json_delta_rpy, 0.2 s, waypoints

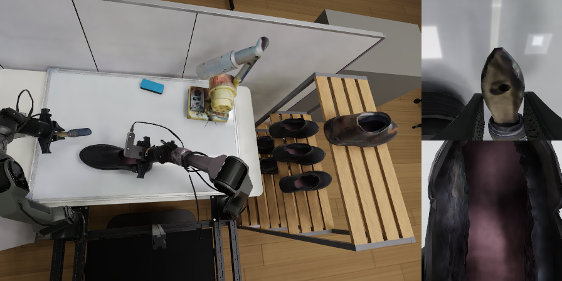R 215 72 94, 10 51 -86, 99 -16 2, 75. L 321 348 96, 12 -32 -94, 99 7 10, 25. Camera 2 7 1057, 27 -25 -93, -9 -97 24

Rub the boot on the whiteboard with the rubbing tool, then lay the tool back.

{"right": {"position": {"x": 5.8, "y": -2.5, "z": -2.0}, "rotation": {"roll": 0.4, "pitch": 0.3, "yaw": -2.0}, "grip": 0.34}, "left": {"position": {"x": 4.3, "y": 47.8, "z": -58.0}, "rotation": {"roll": -3.6, "pitch": 4.5, "yaw": 15.8}, "grip": 0.00}}
